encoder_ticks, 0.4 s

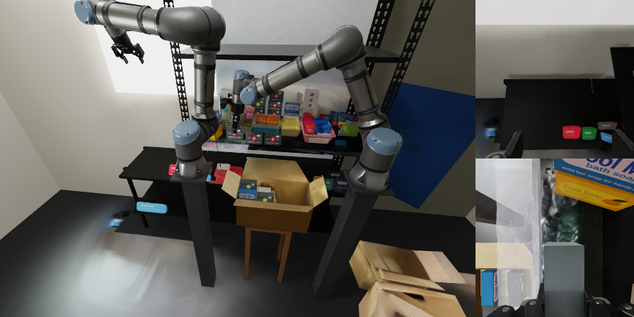R joints -16 -122 -89 -53 92 -15, 310 227 74, 0 11 -99, 100 -3 0, 37. L joints -16 -83 -91 -89 62 73, 382 770 412, 48 -3 -88, -3 -100 2, 87. Camera -798 95 629, 83 9 -56, 10 -99 0
1867,662,1034,1446,3092,1882,37,1861,1107,1013,1032,2755,2874,87

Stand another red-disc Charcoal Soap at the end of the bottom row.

1865,650,1011,1481,3092,1881,0,1861,1107,1013,1032,2755,2874,87
